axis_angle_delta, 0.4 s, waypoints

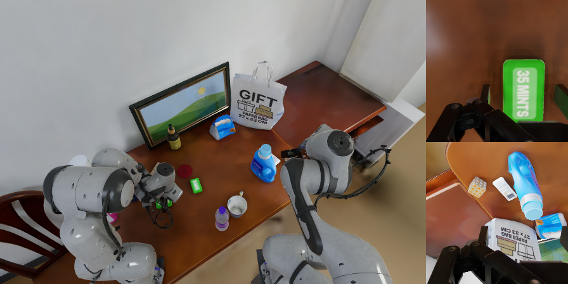R 345 -358 396, 46 0 -89, -2 100 -2, 89. L 323 241 20, -2 21 -98, 99 16 1, 80. Camera -151 -28 1222, 57 0 -82, -4 -100 -3

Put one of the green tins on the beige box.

left position: 0.3 -0.1 -0.5; rotation: -0.16 0.57 0.80 0.8; gripper: 2.5
